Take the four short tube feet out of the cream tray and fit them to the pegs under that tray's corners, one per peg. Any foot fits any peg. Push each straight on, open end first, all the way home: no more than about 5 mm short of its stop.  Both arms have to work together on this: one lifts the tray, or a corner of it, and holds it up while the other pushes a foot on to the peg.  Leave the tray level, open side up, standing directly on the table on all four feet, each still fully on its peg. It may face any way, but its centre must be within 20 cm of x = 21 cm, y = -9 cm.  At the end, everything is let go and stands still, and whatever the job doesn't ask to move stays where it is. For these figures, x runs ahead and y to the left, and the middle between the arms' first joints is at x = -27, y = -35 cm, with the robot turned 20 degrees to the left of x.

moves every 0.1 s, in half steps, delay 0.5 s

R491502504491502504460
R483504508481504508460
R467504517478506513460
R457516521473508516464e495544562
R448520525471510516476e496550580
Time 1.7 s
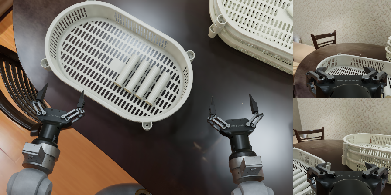C577 R559750316493526596600501507102e571727152 L445748321517526595598500482102e410725160

R447520528470508512488
R445518530470508512500
R450528527465504507500e642496671
R445530528465504507500e579502672
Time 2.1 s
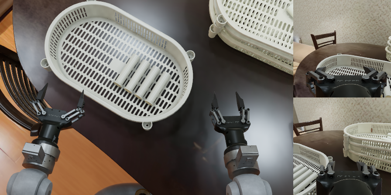C577 R554756317495544590599511500049e572733161 L445748321517526595598500482102e410725160

R447524531467508507500e519512658
R447518529469510507500
R444516526467510509500
R437516523468510511500e481492633
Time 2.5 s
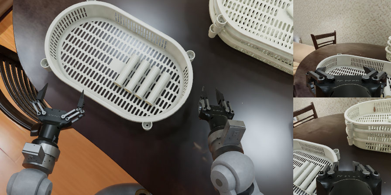C577 R545760321495561579597520490037e583738180 L445748321517526595598500482102e410725160

R444516524469512509500e597396692
R451518518468512505500
R476520521469512496500
R464524516471512500500e503412620
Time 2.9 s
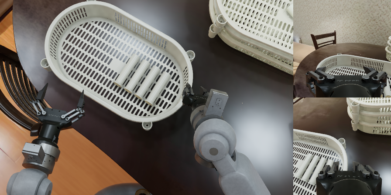C577 R533767324495581558595523477037e590736215 L445748321517526595598500482102e410725160

R473522518476512501500
R473520510480508502500
R481518508482508504500e482474541
R484518503484508503500e487472535
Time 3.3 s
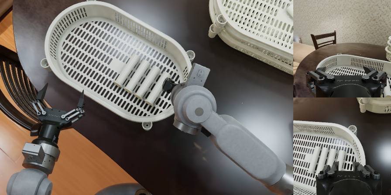C577 R520771326492592539590523464037e597724243 L445748321517526595598500482102e410725160

R491514508488508500500
R491512504488506500500
R492512502490506502500e495472526
R495512503494504501500e503464526
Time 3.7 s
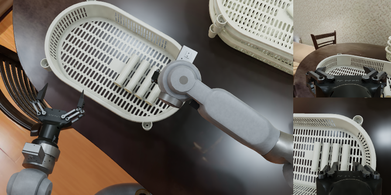C577 R513776327492597523587518454037e594713259 L445748321517526595598500482102e410725160

R504512507496502499500
R501514504494504499500
R498508502e503474516
Re507474513
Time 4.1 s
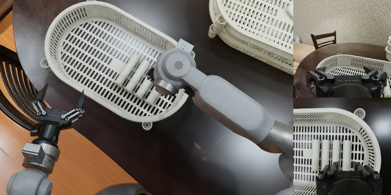C577 R510779327490599514584515449037e592710264 L445748321517526595598500482102e410725160

R507500505
hold
hold
hold
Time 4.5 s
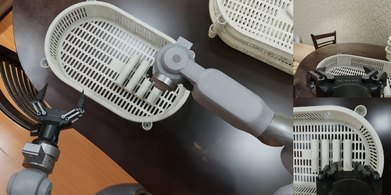C577 R509781327490599509583514446037e592706268 L445748321517526595598500482102e410725160

R503528505497500496500
R506550507496500491500
R502542502494500493500
R500534500e488492513
R500534502498500498500e492488512
R504534501
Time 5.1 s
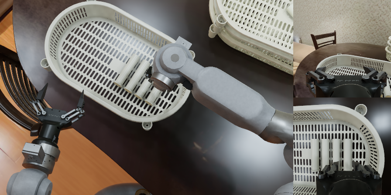C577 R510783328491599509583512446037e591704269 L445748321517526595598500482102e410725160

R498518500499500496500
R500516500
R498516498
R500518498
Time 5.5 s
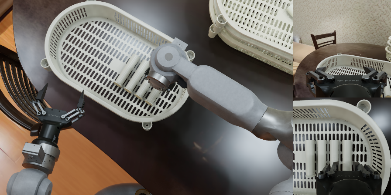C577 R511791328495600507584508446037e588704271 L445748321517526595598500482102e410725160

R498516498e499494504
R498516498e499492506
R500512502
R500510500
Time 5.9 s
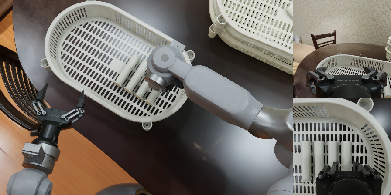C577 R511795328497600507584506446037e587704272 L445748321517526595598500482102e410725160

R498506498
R498504498
R498502498500500502463
R498500498500500502463
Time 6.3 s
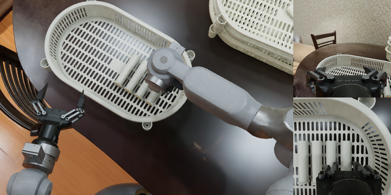C577 R511798328497600507584506446037e586704272 L445748321517526595598500482102e410725160

R500500498498500500474
R498500498498500500474
R498500498500500500474
hold
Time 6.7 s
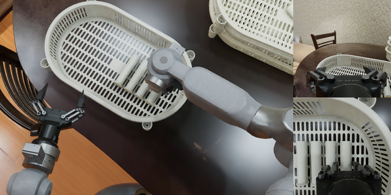C577 R511799328496600507584507446026e586704272 L445748321517526595598500482102e410725160

hold
hold
hold
hold
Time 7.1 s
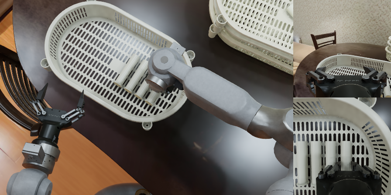C577 R511799328496600506583507445026e586704272 L445748321517526595598500482102e410725160

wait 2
R500488500 L500500500500500500460
R502476500 L500500500500500500460
R506456501502498500490 L500500500500500500470
R511444502506496501490 L500500500500500500490e477494507
R515438501517488503490 L516506507491500496500e478506523
R522438497527482503490 L535512513482502493500
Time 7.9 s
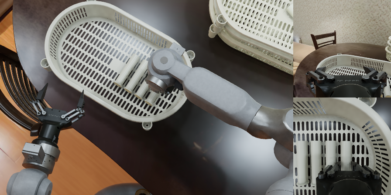C577 R510799328496600507584507446026e587704272 L445748321517526595598500482097e410724160

R521446492529480502490 L552510526482502492500
R518452486525480503490 L558516531480500492500
R516462487521484502490e549464480 L553516528482500492500e504540567
R518464490520486500490e546462478 L551518530484498493500e499536574
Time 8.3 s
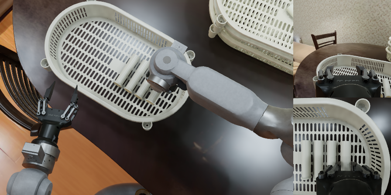C577 R513789328496599512586510450026e592700270 L445750321517529594598498483063e409726163

R523462491522484499490 L556526531483498495500
R522466489520486500490 L559524530482498493500
R525470484520484500490 L558522531482498493500e473520604
R527470482520484500490 L558524533481498496500e446510624
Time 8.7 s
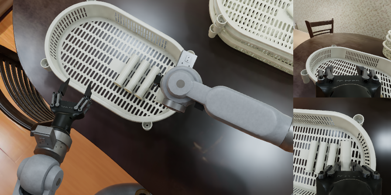C577 R517779327491595530591520464026e604695264 L456753327520541589598489483063e412734174

R530472479518486500490 L552524532484498499500
R528480480520484500490 L558524531483498497500
R536488476522484497490 L561526530481496496500e517508599
R535494470518484498490 L558520531485494497500
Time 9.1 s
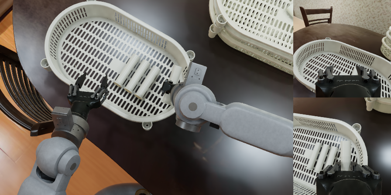C577 R521772326487589544594524478026e614690257 L467758332520552583598482488063e414741191

R535500472518484498490 L557522529485494497500
R539508473520484498490 L565526525481494498500e551504577
R537514472516486499490 L557520529484494499500e549500576
R539518473516488499490 L561518526485492497500
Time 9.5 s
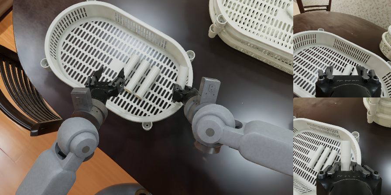C577 R526767324483582555596526491026e622686248 L477763338519562576597479492063e411743210

R538518478520486498490e521488434 L561520526483490497500
R540524475518486496490 L564518521483492497500e555488566
R545526480516486497490 L562516522485490499500e542480573
R547526482517486494490 L560514524486488501500
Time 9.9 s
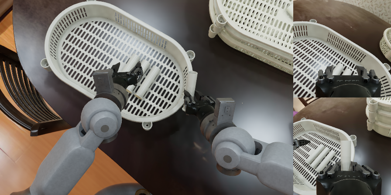C577 R534767319475572565596525509026e630682232 L491767344517571568597476500063e423744228

R548526484517488494490 L567514517485490499500
R543528483518486496490 L564510515485490497500e553472558
R546528484519486494490 L566508513485488497500e530458577
R548530484515488495490 L559502516488488500500
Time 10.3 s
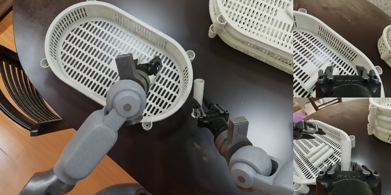C577 R539769315467561572594522525026e634679221 L503770349513578561596475511063e436743240

R531520491507492496490 L534504507492494502500
R528518496509492496490 L525502503494492501500e500466549
R522512495514490497490 L529502500492490500500e497456562
R529520492509492496490 L528494506494492501500
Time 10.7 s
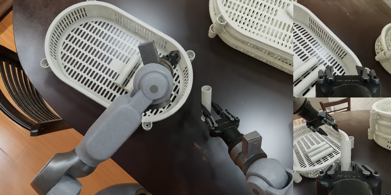C577 R546773312460550576591515539026e636676215 L517772352511584554594474522063e446738252

R522514495509492496490 L518500507494492501500
R520512498507494496490 L520500500494494501500e503462542
R514512499 L511498502e494466538
R510508500505496497490 L505500505498494502500
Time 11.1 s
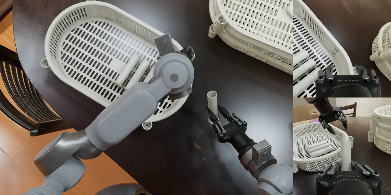C577 R550775310455545577588511546026e636676213 L525772352509587549593475528063e448731263

R508508500508492498490 L506504501496492499500
R512512498508492498490 L516502497494494499500e502470528
R512512500507494496490e499512494 L514500499496494499500e499460535
R510512500505496497490e498512492 L505498505498494500500
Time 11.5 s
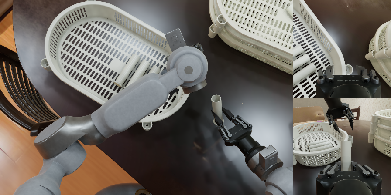C577 R553777309451541577586506551026e636676213 L530771352507589546591476533063e450724272

R509506502 L497504505
R505504503 Le500490508
R503500504 Le497492507
R503500505
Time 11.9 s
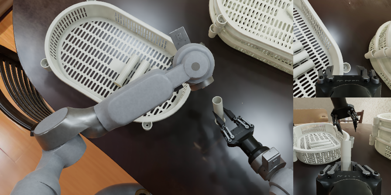C577 R554778308447537576583502556026e636677213 L533771352505590543589476539063e450719276

R505500505
R505500503
R505500503
R503500504
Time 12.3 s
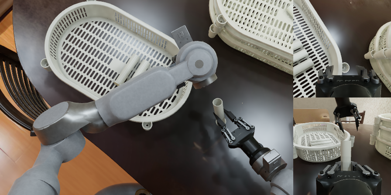C577 R554779308447536576582501557026e635679212 L533772352504591542589477540063e450716279

R503500504
R505500503
R505500503
R503500504
R503500504
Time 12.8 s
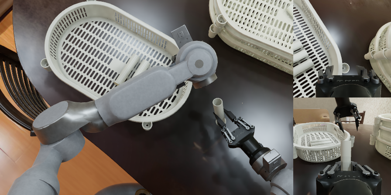C577 R555779308447536576582501557026e635679212 L533772352504591542589477540063e450716279

R505500503 L500510502504500497500
R505500503 L501520504505500495500
R503500504 L500534498e481494508
R503500504 L502538498e482486514
R505500503 L498538502
R505500503 L498544498
R503500504 L499538496
R503500504 L501530496e492488512
R505500503 L505516497e492478518
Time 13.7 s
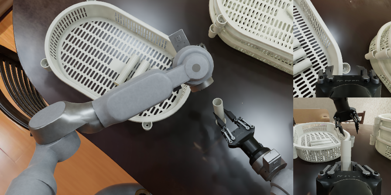C577 R555779308447536576582501557026e635679212 L533777353506589545588474540063e447716279

R505500503 L496504503
R503500504 L498502500500500500460
R503500504 L500502498500500498460
R505500503 L502502498500500500460
